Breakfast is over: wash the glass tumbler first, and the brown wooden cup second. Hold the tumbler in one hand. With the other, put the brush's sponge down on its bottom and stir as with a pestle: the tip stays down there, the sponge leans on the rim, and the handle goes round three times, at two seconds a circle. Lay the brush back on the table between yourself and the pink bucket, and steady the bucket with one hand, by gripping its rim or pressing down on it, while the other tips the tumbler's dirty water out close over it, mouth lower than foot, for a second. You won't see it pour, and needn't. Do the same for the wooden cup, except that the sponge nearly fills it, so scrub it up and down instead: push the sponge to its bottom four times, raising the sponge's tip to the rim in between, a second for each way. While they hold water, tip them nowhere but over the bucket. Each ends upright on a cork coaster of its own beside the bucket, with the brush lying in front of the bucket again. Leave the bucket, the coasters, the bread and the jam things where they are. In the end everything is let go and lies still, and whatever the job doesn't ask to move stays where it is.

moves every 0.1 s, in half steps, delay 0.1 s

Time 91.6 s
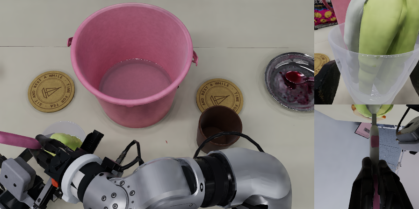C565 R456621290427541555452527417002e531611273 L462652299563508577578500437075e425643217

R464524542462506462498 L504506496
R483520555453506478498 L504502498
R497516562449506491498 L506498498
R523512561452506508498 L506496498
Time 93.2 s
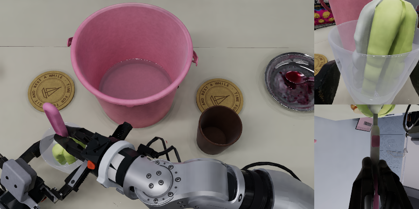C565 R464622293420531552448509415002e543617266 L462652299564507577577501436075e425643217

R445522479507502450498 L502508498
R448524509488504451498 L502508498
R453526524474506453498 L502506498
R468524544458506466498 L504504498
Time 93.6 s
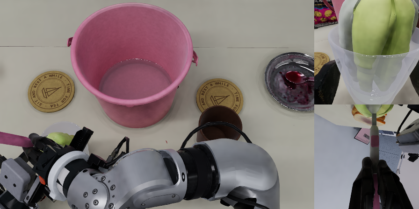C565 R453621291431548555453528416002e527607275 L462653299563508577578500437075e425643217

R481522555453506476498 L504502498
R503516562450506495498 L506498498
R519512563452506506498 L506494498
R541506554461508522498 L506494498
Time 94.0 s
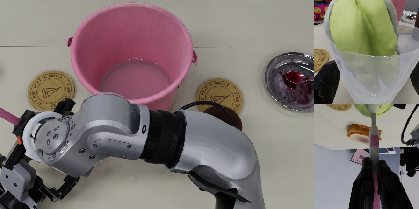C565 R450624299438568540454510412002e520598276 L462654299563510577578499437075e425643217

R552502545472508531498 L502492500
R563500525488508541498 L500494500
R566498507504508542498 L498494502
R561494481522506537498 L498494502
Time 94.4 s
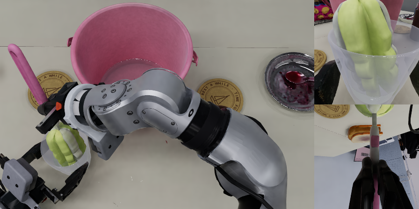C565 R458624306426559531450482415002e530604275 L462654298564510576577499436075e425643217

R554494463534506530498 L496496502
R535494446545504518498 L496496502
R519494435550504507498 L496500502
R495498434551502487498 L496500502
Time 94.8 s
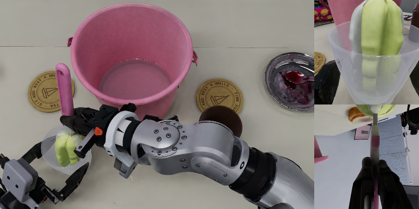C565 R466623300417537543450487414002e544616267 L463653298565509576576500435075e425643217

R479502435547502478498 L496502502
R457510448534502462498 L496506502
R448516461524502455498 L498508500
R451512490500502454498 L500510498
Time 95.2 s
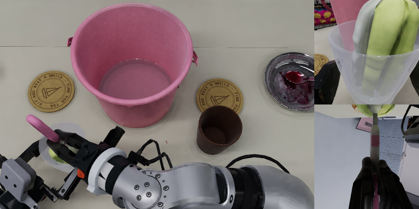C565 R461621291422533553449517416002e540616268 L462652299563507577577500436075e425643217

R465508514484504459498 L502510498
R477504521477504471498 L502508498
R494484530471502485498 L502506498
R508464542466502498498 L502504498
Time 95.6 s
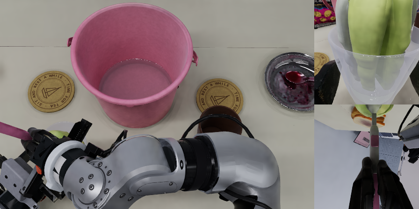C565 R454620292431550552453523415002e527605276 L462652299563508577577500437075e425643217

R510466532474502501498
R507484516486502501498
R504498502
hold
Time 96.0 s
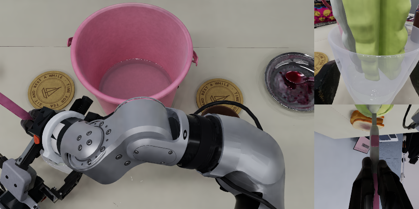C565 R455616297432557546452511413002e527599276 L462653299563508577577500436075e425643217

hold
hold
hold
hold
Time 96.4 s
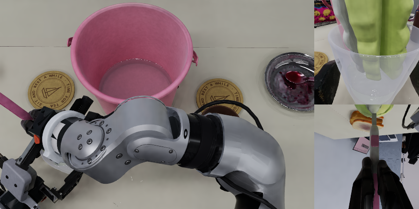C565 R455615296432557545452511413002e528599276 L462653299564509577577500436075e425643217

hold
R514480503499500510498
R528458509495502520498
R524434507497502516498
R510424503498500508498
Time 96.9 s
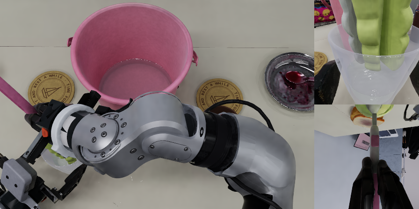C565 R458611297428554545451507413002e530598275 L462653299564509577577499436075e425643217

R500418498
R514438499486512505498
R530456500474522507498
R542484500467530512498 L494498504
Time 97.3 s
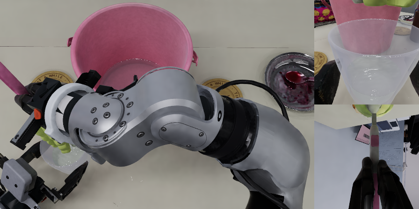C565 R460597298429552547448505415002e531589274 L462653298564509576577500436075e425643217

R542500500465532514498 L490496506
R542512496465534512498 L483494511
R542514496465534512498 L479492513500502498490
R542516496463534512498 L471490517
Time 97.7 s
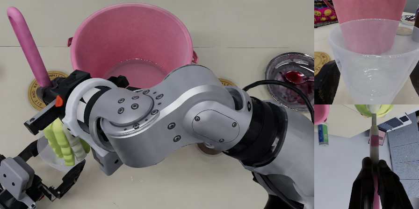C565 R467595298434556551432487427002e537588272 L461653299564509577577500436075e425643217

R542516498463534512498 L467490520
R542516498463534512498 L459488524500502500490
R544516500465534512498 L455488526
R544516500465534514498 L453486528
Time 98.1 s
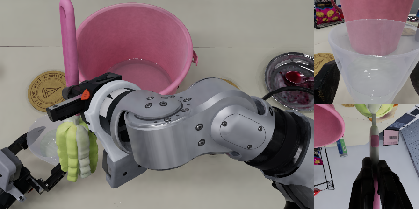C565 R475597298441561553421470447002e542589270 L456651303565509575576500435075e422642221

R544514498465534514498 L453486528
R540516496465534514498 L457486526500500498490
R538520496465534514498 L459486524
R534526496465534516498e529496475 L465488520500502500490
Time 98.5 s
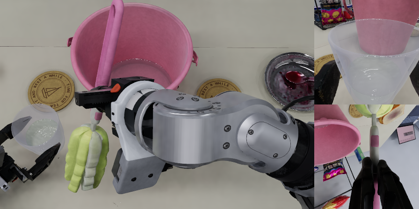C565 R483598297447567552415456471002e547590266 L449650307566509575575499434075e420641225

R532532494465536518498e531496472 L469488516
R526544495465536518498 L475490513
R518550491463532518498 L479488513
R516558491465534518498 L485488511
